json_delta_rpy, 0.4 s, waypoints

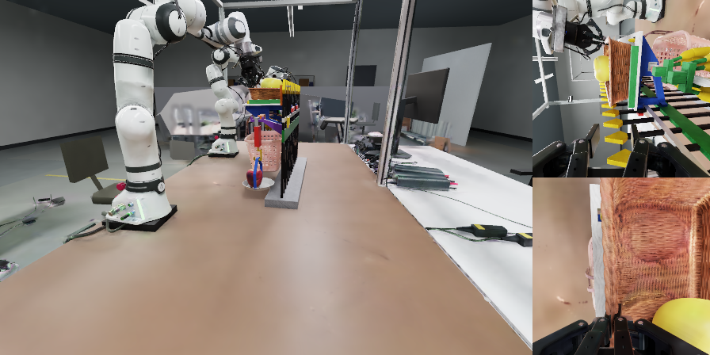R 297 20 466, 21 1 -98, 98 -5 21, 5. L 434 381 498, 11 -97 -21, -2 21 -98, 43. Camera 556 -1301 454, -14 94 -32, 99 14 0

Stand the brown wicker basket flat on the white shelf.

{"right": {"position": {"x": 3.3, "y": -9.3, "z": -8.9}, "rotation": {"roll": 0.0, "pitch": -0.9, "yaw": -0.2}, "grip": 0.00}, "left": {"rotation": {"roll": 0.1, "pitch": 0.0, "yaw": 0.0}, "grip": 0.50}}
